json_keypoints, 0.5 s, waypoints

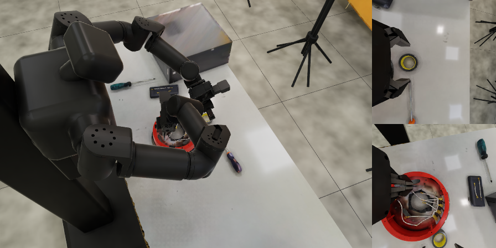R 240 45 98, -5 22 -98, 95 -28 -11, 7. L 484 88 62, 26 0 -97, -1 -100 0, 88. Camera 81 -566 1189, 21 48 -85, 92 -39 0
{"right": {"points": [246.1, 19.0, 214.7, 227.3, 48.8, 99.2, 252.9, 41.2, 96.2]}, "left": {"points": [453.5, 87.7, 177.5, 483.9, 33.6, 61.5, 484.5, 141.5, 61.5]}}

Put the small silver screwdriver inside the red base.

{"right": {"points": [250.7, 37.2, 167.6, 233.2, 64.1, 51.6, 252.7, 60.2, 49.4]}, "left": {"points": [453.3, 87.3, 177.5, 483.7, 33.0, 61.5, 484.5, 141.4, 61.6]}}
